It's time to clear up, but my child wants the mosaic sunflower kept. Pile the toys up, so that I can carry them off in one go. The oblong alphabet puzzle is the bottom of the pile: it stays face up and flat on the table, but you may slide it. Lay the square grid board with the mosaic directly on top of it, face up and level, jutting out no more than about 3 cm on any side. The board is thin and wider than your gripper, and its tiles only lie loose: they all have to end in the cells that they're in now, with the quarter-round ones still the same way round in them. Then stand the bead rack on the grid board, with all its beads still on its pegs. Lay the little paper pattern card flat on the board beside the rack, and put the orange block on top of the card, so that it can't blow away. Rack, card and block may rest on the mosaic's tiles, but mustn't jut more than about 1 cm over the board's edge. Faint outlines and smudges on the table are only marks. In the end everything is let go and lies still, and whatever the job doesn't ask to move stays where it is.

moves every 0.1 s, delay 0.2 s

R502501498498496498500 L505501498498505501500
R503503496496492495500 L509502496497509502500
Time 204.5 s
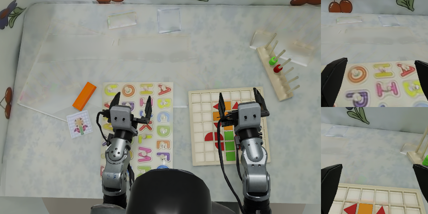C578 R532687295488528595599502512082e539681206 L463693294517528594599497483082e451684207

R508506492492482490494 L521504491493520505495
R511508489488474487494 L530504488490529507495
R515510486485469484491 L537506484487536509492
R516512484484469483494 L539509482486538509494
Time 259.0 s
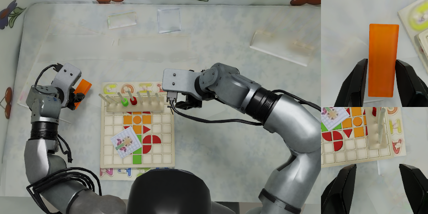C578 R492677290446584500514509599049e547623260 L418703298517594529585501447032e421649245

hold
L503500493500502500490
L507500487
L514499476500505500490
L520498471500507499490
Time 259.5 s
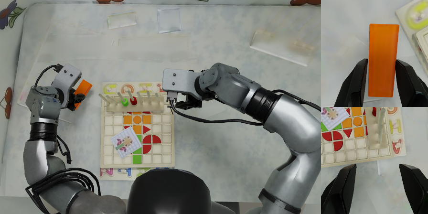C578 R492677290446584500514509599049e547623260 L418703296518594529584500446032e420649243

L522497470501508499490
L524495471502507498490
L524494470503507498490
L526493470503508498490
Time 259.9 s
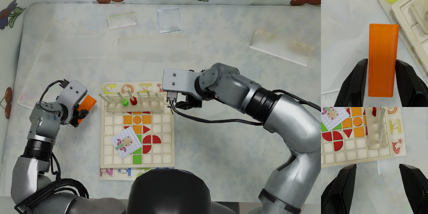C578 R492677290446584500514509599049e547623260 L422703284518595525581500441032e416645234

L521493485504506497490
L523492488504506497490
L522494482504506498490
L524494473503507498490
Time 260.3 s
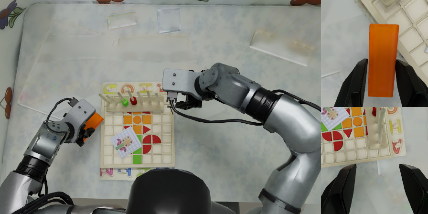C578 R492677290446584500514509599049e547623260 L427703272520595523576499435032e414637225

L531487488508510497490
L530486494508514502490
L525495490503512503490
L525500492500511501490
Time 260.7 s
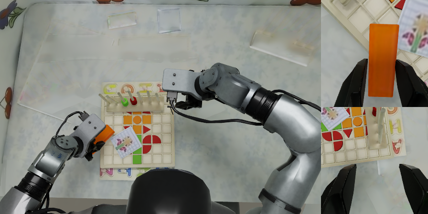C578 R492677290446584500514509599049e547623260 L436701263526594523569498428032e413636219

L526501496499510500490
L528503496498510499490
L523505494497507499490
L517510494497504498490
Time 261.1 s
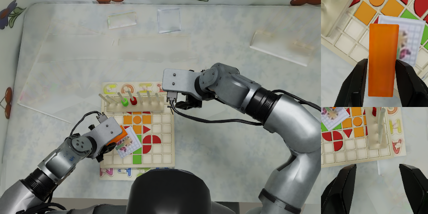C578 R492677290446584500514509599049e547623260 L445699263527594522556503417032e414633223

L513512495498501497490
L509511499499499497490
L507507503
L505505504e501505505
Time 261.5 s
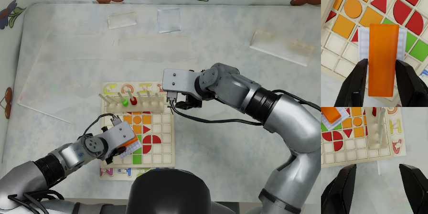C578 R492677290446584500514509599049e547623260 L451702261528595516549500413032e419624233

L502506503e498508502
L499507503
L497507505
L497506503
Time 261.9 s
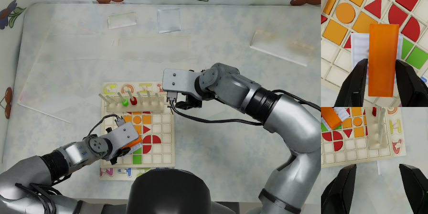C578 R492677290446584500514509599049e547623260 L454705261530594515549499413032e420624236

L497503502
L497502501
L496502500
L496502500
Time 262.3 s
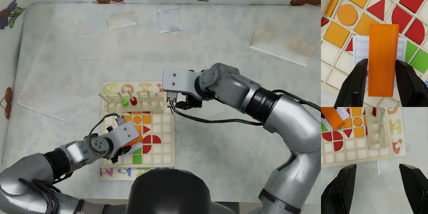C578 R492677290446584500514509599049e547623260 L454706262530594517550499413032e421624238

L496502500
L497502499
L498501499
hold
hold
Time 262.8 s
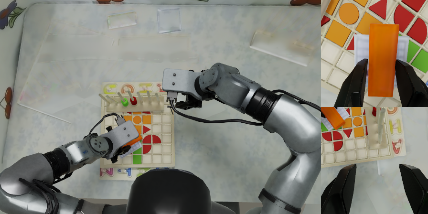C578 R492677290446584500514509599049e547623260 L453706262530594517550500413032e421625238

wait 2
L500499500500501500504
hold
L500499500500500500519
L500499500500500500519
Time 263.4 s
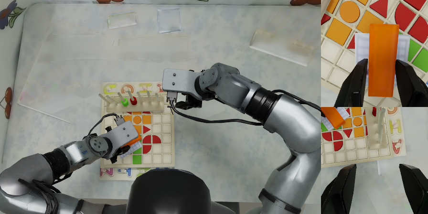C578 R492677290446584500514509599049e547623260 L453706262529594517550500414032e421625237

L500499500500500500513
hold
hold
hold
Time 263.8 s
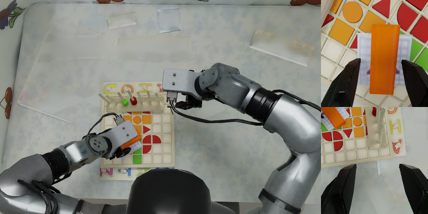C578 R492677290446584500514509599049e547623260 L452706262529594518550501414049e420625237

hold
L501495500
L500490500
L499479498e488506476
L497471495
L487470491499501502516
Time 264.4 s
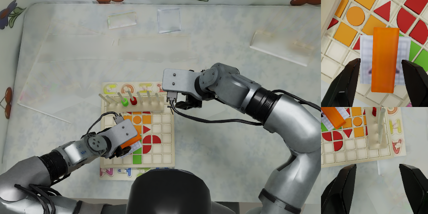C578 R492677290446584500514509599049e547623260 L453703263530594519551501414049e419626234

L478474486499502503516
L472482483498501504521
L470484486500501505514
L476487493501501505512
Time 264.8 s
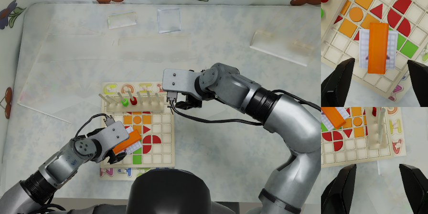C578 R492677290446584500514509599049e547623260 L450693259533593517551498414067e413634220

L483490498503501504506
L491493501502501503500
L495497501
L498498502
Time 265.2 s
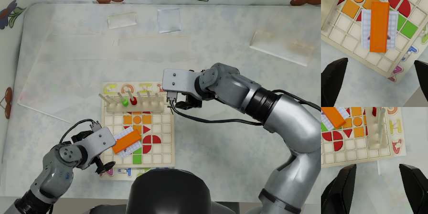C578 R492677290446584500514509599049e547623260 L443690256531594517551499414081e413639212

L498499501
L498500501
hold
hold
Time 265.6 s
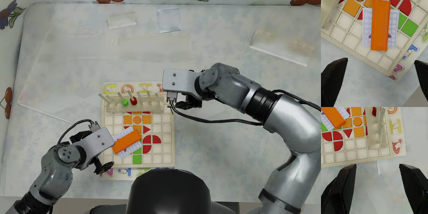C578 R492677290446584500514509599049e547623260 L442689256530594517551500414081e413639211

hold
hold
hold
hold
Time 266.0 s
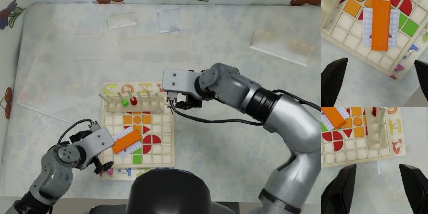C578 R492677290446584500514509599049e547623260 L442689256530594517551500414081e413639211

hold
hold
hold
hold
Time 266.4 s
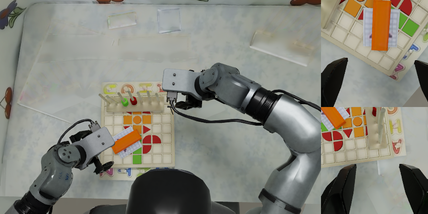C578 R492677290446584500514509599049e547623260 L442689256530594517550500414081e413639211

hold
hold
hold
hold
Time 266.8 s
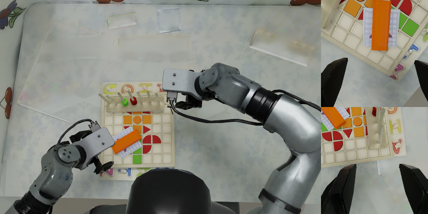C578 R492677290446584500514509599049e547623260 L442689256530594517550500414081e413639211

done
